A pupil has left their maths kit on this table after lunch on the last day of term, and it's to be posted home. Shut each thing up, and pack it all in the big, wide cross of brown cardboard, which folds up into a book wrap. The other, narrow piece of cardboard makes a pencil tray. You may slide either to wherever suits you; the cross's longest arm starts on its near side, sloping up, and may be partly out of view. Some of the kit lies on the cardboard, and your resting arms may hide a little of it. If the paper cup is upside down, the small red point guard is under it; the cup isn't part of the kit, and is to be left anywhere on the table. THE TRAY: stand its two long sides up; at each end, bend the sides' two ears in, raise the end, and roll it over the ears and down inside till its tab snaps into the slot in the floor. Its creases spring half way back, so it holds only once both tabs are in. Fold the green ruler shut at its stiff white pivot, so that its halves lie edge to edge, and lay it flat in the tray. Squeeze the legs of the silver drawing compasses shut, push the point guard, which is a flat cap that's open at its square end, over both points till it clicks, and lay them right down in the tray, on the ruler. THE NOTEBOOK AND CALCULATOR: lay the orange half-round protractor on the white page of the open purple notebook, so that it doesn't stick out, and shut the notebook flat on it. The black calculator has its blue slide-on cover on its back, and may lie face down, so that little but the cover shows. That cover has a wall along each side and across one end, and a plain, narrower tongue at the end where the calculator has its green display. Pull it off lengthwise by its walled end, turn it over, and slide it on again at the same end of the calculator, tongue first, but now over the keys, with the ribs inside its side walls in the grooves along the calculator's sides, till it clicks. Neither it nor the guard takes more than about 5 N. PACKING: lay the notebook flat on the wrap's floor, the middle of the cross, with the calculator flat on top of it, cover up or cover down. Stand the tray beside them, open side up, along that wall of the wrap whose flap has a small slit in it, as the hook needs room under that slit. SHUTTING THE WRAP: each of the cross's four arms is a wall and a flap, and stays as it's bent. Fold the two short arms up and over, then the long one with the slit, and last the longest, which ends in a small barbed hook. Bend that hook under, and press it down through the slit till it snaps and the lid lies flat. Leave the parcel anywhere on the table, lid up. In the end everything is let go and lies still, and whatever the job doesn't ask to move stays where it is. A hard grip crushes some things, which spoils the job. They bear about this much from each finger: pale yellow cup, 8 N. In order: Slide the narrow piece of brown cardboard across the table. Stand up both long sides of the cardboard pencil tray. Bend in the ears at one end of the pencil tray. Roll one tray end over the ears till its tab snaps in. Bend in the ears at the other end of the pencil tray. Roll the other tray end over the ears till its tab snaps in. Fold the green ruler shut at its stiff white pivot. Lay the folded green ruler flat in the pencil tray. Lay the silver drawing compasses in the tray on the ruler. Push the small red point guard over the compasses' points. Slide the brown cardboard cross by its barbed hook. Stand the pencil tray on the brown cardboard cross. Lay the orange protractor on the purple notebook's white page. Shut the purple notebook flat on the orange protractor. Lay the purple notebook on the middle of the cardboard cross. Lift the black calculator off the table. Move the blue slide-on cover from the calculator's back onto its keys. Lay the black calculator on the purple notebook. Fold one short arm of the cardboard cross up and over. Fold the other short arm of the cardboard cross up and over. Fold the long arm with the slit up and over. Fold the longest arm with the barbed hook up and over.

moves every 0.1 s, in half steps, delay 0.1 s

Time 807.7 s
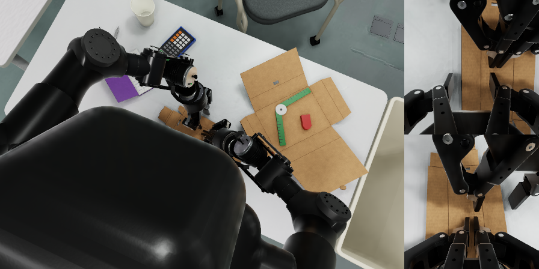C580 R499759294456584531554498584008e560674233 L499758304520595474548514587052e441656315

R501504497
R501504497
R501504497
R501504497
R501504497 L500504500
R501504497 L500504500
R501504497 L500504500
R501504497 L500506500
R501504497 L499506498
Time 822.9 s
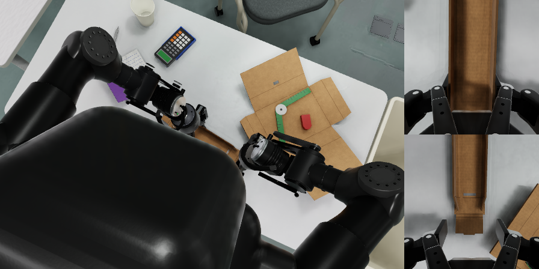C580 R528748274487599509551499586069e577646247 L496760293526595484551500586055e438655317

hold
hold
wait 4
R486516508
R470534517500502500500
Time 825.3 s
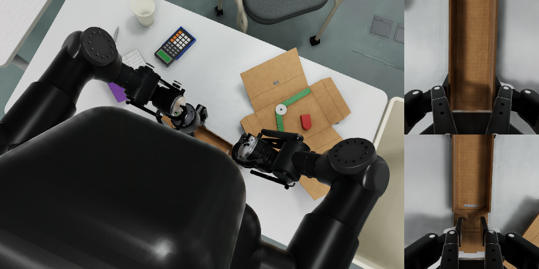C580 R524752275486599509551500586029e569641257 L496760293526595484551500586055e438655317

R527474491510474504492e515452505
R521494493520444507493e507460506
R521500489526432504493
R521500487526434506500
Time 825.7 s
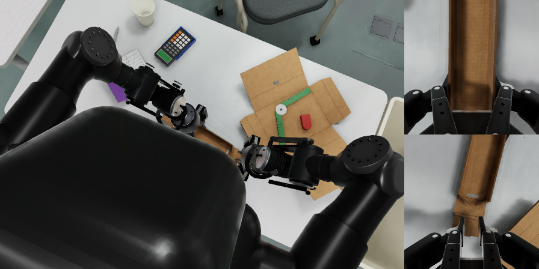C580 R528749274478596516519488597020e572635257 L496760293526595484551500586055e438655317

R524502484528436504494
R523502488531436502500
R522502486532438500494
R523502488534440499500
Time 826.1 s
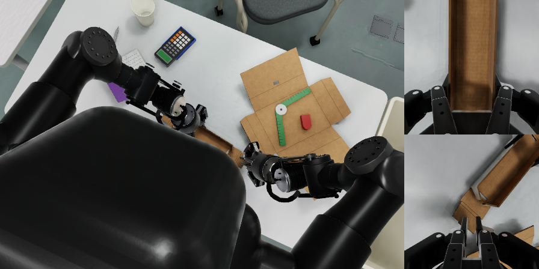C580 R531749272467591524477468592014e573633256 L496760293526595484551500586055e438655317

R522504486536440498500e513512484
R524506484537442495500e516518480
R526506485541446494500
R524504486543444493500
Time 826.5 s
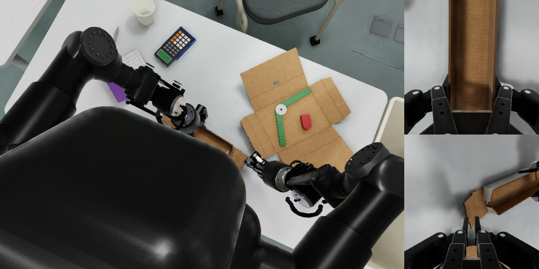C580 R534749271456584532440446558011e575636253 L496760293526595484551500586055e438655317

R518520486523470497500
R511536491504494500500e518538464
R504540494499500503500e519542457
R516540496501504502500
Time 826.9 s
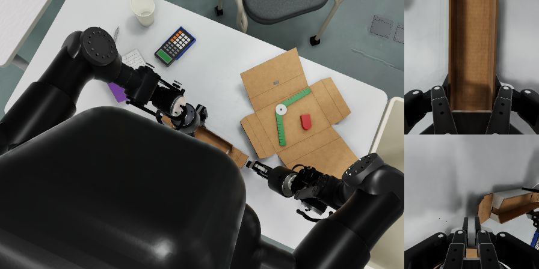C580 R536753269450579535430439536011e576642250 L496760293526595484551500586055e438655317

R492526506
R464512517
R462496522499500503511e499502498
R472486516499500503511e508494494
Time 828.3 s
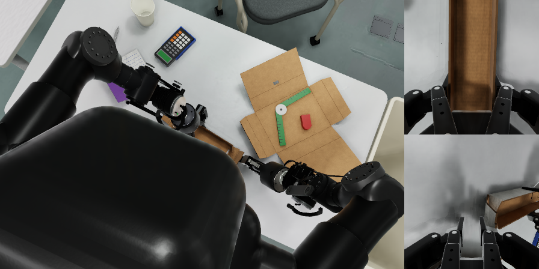C580 R530756273449577537431437537025e577647246 L496760293526595484551500586055e438655317

R477496512504500505506
R471496514502500504505e500508496
R468494516e499504498
R471490514499500503500
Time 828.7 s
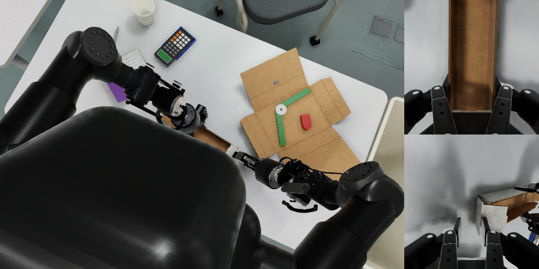C580 R525755276448576538432436536032e576647247 L496760293526595484551500586055e438655317

R473490513497498503500
R468490516495498504493
R468492518497500503493
R479494511
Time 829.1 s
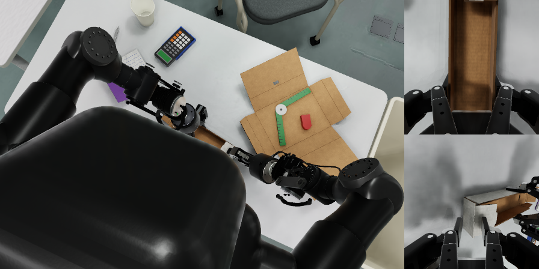C580 R520753279446576536434435538027e574646249 L496760293526595484551500586055e438655317

R488500503491500489500
R494506500480500474500
R489502505479498470500
R489502505481498471500
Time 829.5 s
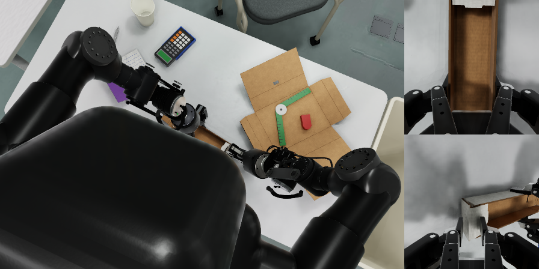C580 R520755279459587526425452545026e570643255 L496760293526595484551500586055e438655317

R490502502481498471495
R490502502480498472495
R490504502480498472494e458500528
R492506501481496469500e454508524
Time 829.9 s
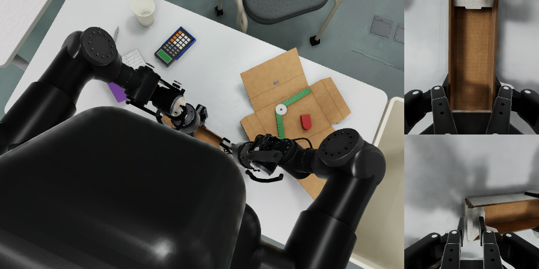C580 R520755279477596514418473551022e563640262 L496760293526595484551500586055e438655317

R496510500481498471494
R495514498483498475495
R495512498488498481500
R497512497494498492494
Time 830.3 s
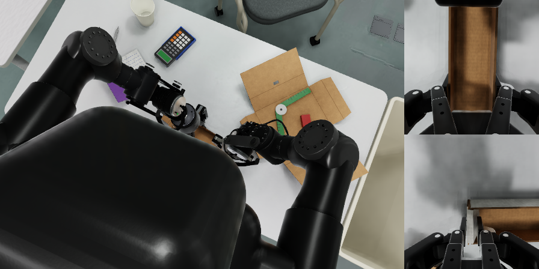C580 R519757279498600501415498552016e553642266 L496760293526595484551500586055e438655317

R499514498499498498495
R501510497500500500493
R500506496500500500495
R500504496500500500489
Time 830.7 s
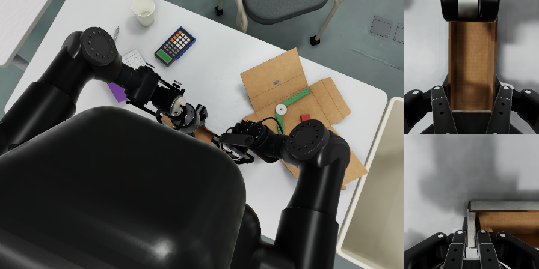C580 R520759279499600500415499552010e551643266 L496760293526595484551500586055e438655317

R498504496500500500490
R498504496500500500491
R498504496500500500491
R498504496
R498504496
R498504496
R498504496
R498504496
R498504496
R498502496500498500514
R498502496500498500509
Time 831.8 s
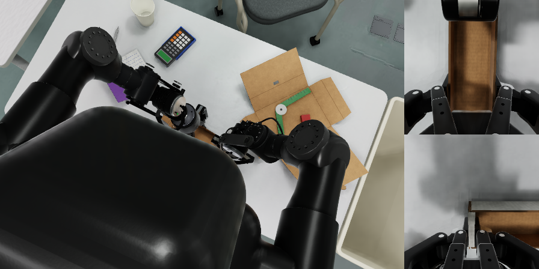C580 R520759279499600500415499552010e552643266 L496760293526595484551500586055e438655317

R500468496502500504512
R501436497503500507506
R498448510506530508512
R489478515505560511509
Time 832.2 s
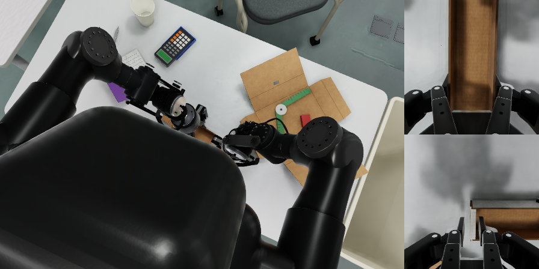C580 R519752279496600502417496555024e555639266 L496760293526595484551500586055e438655317

R480496510501570513514
R480500510499570513510
R479502511499570513514
R481504512497570514509e518532475
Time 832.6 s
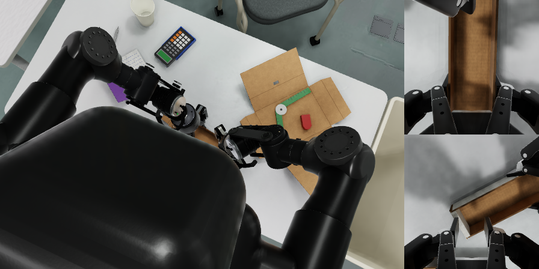C580 R515750281489599507454489588040e561642262 L496760293526595484551500586055e438655317

R480504510496568517513e517532473
R482502514495568515509
R483502511494570516514
R480504510492570518510
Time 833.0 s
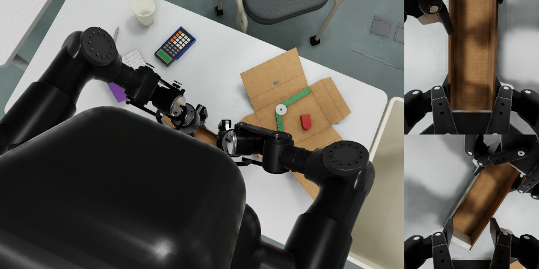C580 R510750284482598512511490599058e565651255 L496760293526595484551500586055e438655317

R482504510491568519514
R482504510490568517509e497512493
R491520510495538509500e487506505
R495540504501508502500
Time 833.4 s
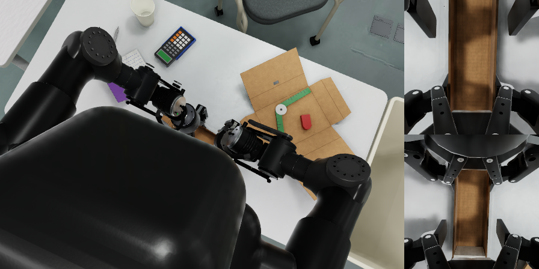C580 R507752286476596515552500585071e565656251 L496760293526595484551500586055e438655317

R498548501
R497548497
R497528497e480502510
R497508497e492494512
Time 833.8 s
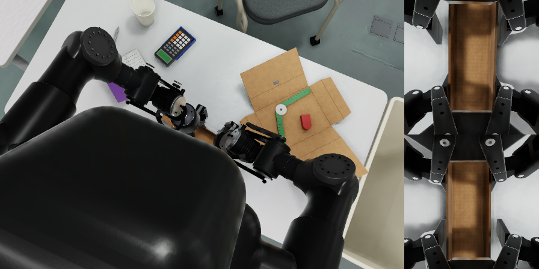C580 R507761285476596515553500585071e561659252 L496760293526595484551500586055e438655317

R498498505502498499475
R499500503500498500475
R499500503500498500484
R499500503502500499492
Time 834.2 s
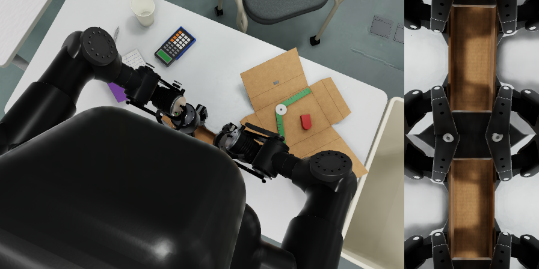C580 R507760286476596514552500585054e561658253 L496760293526595484551500586055e438655317

R499500503502500499492
R499500503500500500492
hold
R499502503
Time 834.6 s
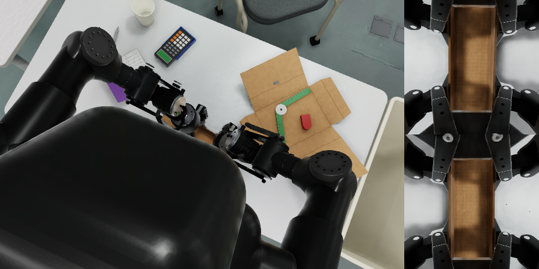C580 R507760286476596515552500585054e560658253 L496761293526595484551500586055e438655317

hold
hold
hold
hold
L499498498500500500514
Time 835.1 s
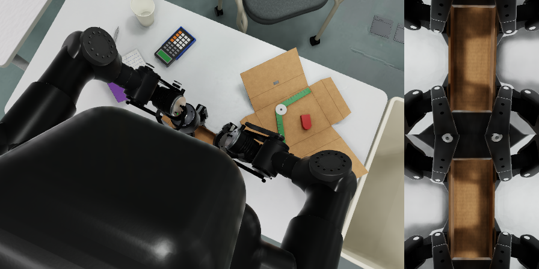C580 R507760286476596514552500585054e560658253 L496761293526595484551500586055e438655317

L499498498500500500505
L499496498500500500514
L500494500500500500509
L492460506500500500507
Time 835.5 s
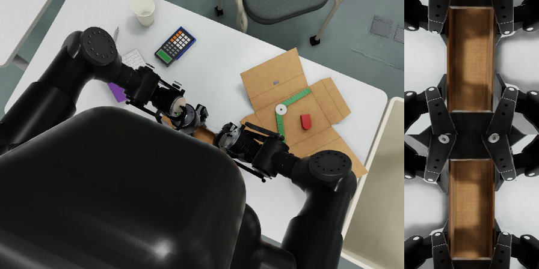C580 R507760286476596514552500585054e560658253 L496760293526595484551500586067e437654317

L482428510
L455448538505500507500
L431482557510500513500
L419496562511500515500
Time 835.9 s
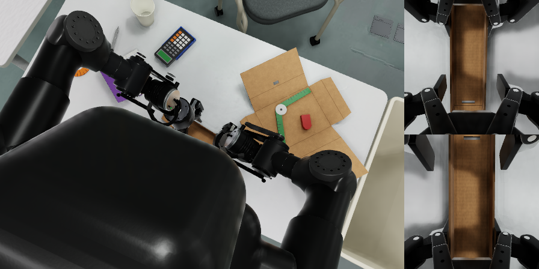C580 R507760286476596514552500585054e560658253 L489752296522596485552501586071e433647321

L421496559511502515500
L453522539508500510500e503488503
L490548513e522520491
L507530497499502498481
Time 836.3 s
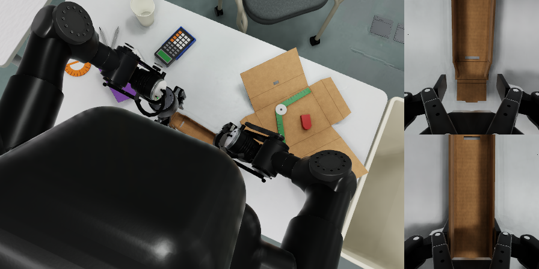C580 R507760286476596514552500585054e560658253 L477756306514599492551500586071e430643323

L501506493498502501481
L500494500500500500473
L500492500500500500483
L502492499500500500478
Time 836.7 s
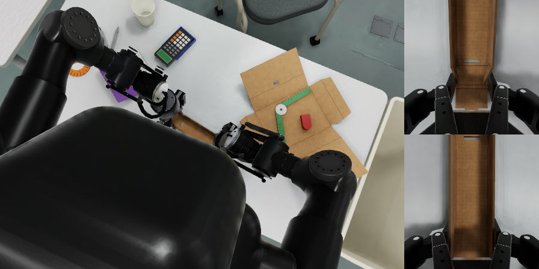C580 R507760286476596514552500585054e560658253 L477757305514599491552501585040e432644322

L503494501500500500486
L504496498499500498480
L504496498499500498487e511490500
L504496498500500500492e511490500
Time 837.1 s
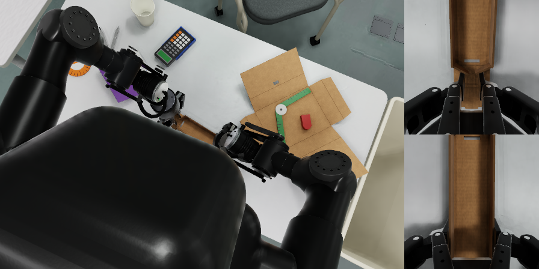C580 R507760286476596514552500585054e560658253 L477756305514599490551501586015e432644322

L504496500
L500484500501502497515
L492474501500500500516
L486462514
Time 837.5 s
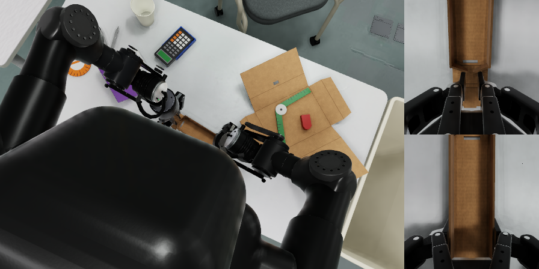C580 R507760286476596514552500585054e560658253 L477754304514599491552501585023e432642323

L480456519500500500496
L480472519502528488491
L482492518506558478492e491466504
L478498516507566475493e493476503
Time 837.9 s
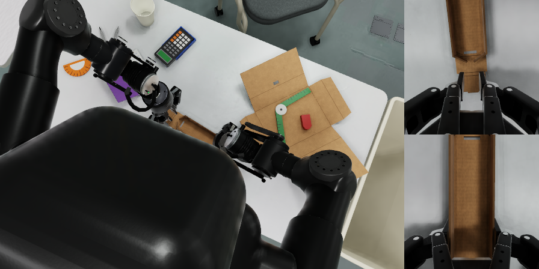C580 R507760286476596514552500585054e560658253 L473749307520597488570495572021e428635324

L483498516509566475495
L482500518513564473494
L484500518514564470495
L484500518516562470494
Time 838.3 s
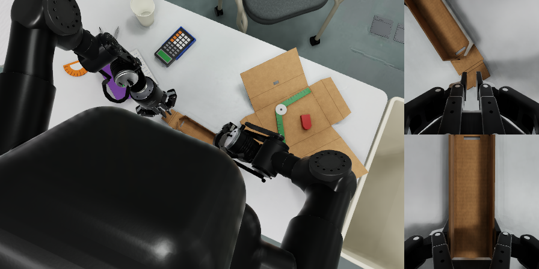C580 R507760286476596514552500585054e560658253 L470749308531593483591476534015e426633325

L481502517518560471500
L479502513520560470500
L479502513522560469500
L481502512523558467500
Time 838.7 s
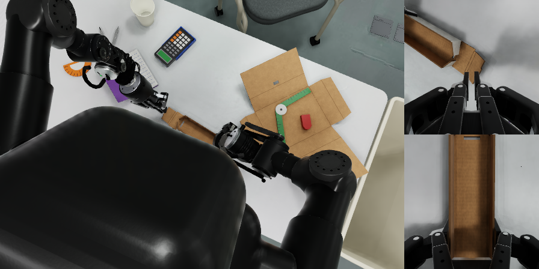C580 R507760286476596514552500585054e560658253 L466749311545587477584451478010e423635325

L482502514525556466500
L484520509515530483500
L491536504503506497500e482540492
L497542499e483546490
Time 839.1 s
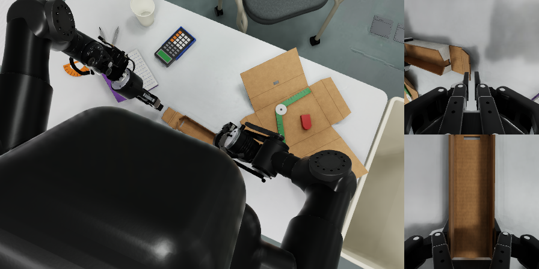C580 R507760286476596514552500585054e560658253 L465752313552582474567443453010e420640324

L489546500
L510528487
L537508474497500497500
L538490478495500493512
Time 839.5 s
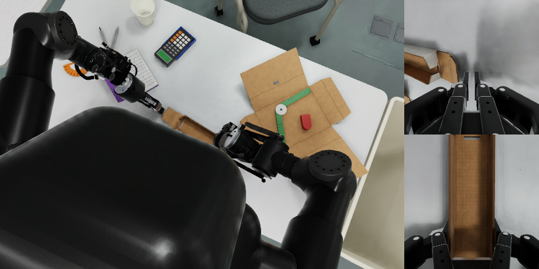C580 R507760286476596514552500585054e560658253 L466758311552582475568443454010e419646323

L527480482494500492512e489500500
L515484494496500495508e487498499
hold
hold
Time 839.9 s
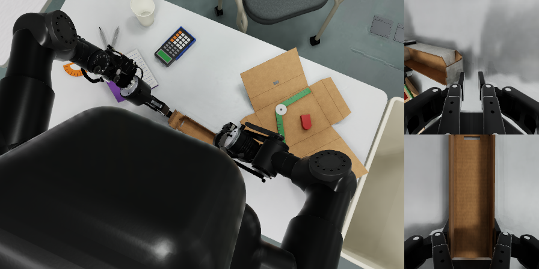C580 R507760286476596514552500585054e560658253 L470755309555579472565439455021e419646322

hold
hold
L507498497499500498505
L514496492498500496505
L520496490498500494508
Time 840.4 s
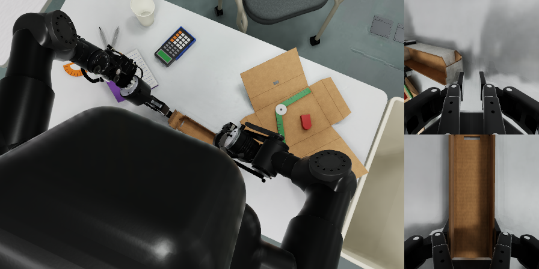C580 R507760286476596514552500585054e560658253 L471755309555579472565438455025e419647322

L522496486496500495506
L527496482497500497505
L530494479e499504498
L532490478e500502500
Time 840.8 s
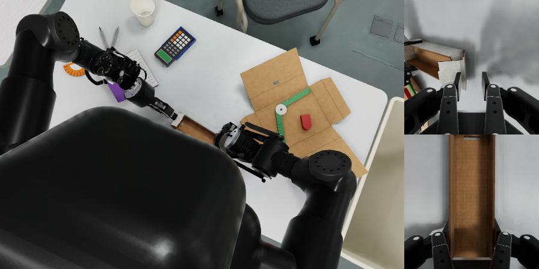C580 R507760286476596514552500585054e560658253 L476754306557577471563436456032e420647322

L522490480496502502500
L525490481495502504493
L531490481494500502493
L522494484
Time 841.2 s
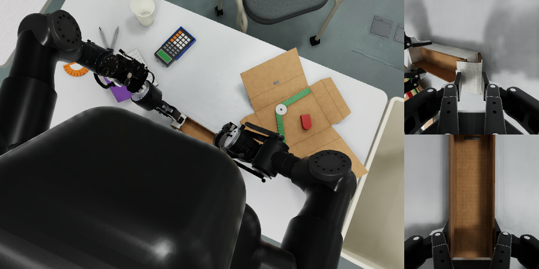C580 R507760286476596514552500585054e560658253 L480753303555578469565437458027e422646322

L511498491505502513500
L506502493513500527500
L511498495518500532500
L510500494518502532500
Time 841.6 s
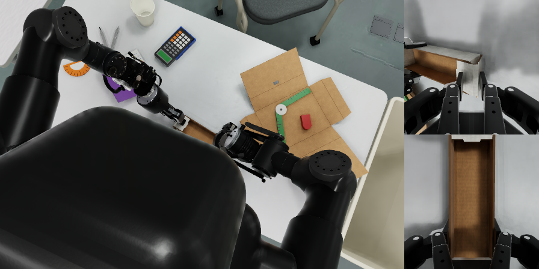C580 R507760286476596514552500585054e560658253 L481754302541588477575452455026e428643323

L510500494517504530495
L508502494517504530495
L507504495518502532494
L505504496518502534500e553508482
